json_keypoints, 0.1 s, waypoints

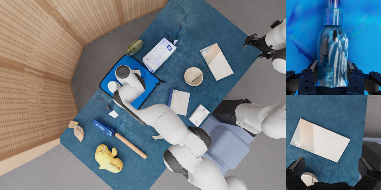R 317 -429 287, 0 0 -100, -100 -2 0, 85. L 741 105 23, 0 1 -100, -76 65 0, 39. Camera 569 161 1167, 3 -4 -100, -76 -65 0
{"right": {"points": [317.2, -429.3, 406.6, 369.2, -428.2, 286.4, 264.4, -430.2, 286.8]}, "left": {"points": [741.3, 104.2, 142.8, 718.9, 124.4, 22.9, 763.8, 85.6, 22.7]}}

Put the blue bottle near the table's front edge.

{"right": {"points": [317.0, -429.5, 406.8, 369.3, -428.3, 286.7, 264.4, -430.0, 286.9]}, "left": {"points": [740.5, 103.4, 145.3, 733.2, 111.0, 25.3, 748.5, 97.6, 25.2]}}
